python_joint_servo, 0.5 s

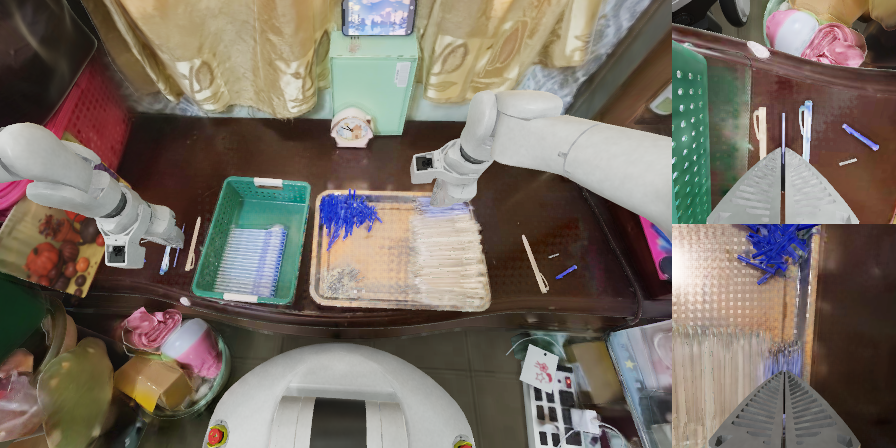R joints 40 -23 -125 -54 33 -18 51, 663 -207 39, 16 2 -99, 98 7 16, 0. L joints -58 44 154 -73 41 -39 -9, 535 404 18, 14 1 -99, -6 100 0, 2. Camera 241 -4 722, 46 5 -89, 6 -100 -2
right.servo_j([0.695, -0.404, -2.183, -0.934, 0.579, -0.321, 0.895])
right.gripper.move(0.000)
left.servo_j([-1.006, 0.771, 2.690, -1.266, 0.722, -0.682, -0.164])
left.gripper.move(0.002)

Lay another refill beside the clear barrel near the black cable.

right.servo_j([0.695, -0.403, -2.184, -0.933, 0.578, -0.321, 0.895])
left.servo_j([-0.997, 0.762, 2.688, -1.246, 0.722, -0.697, -0.154])
left.gripper.move(0.013)
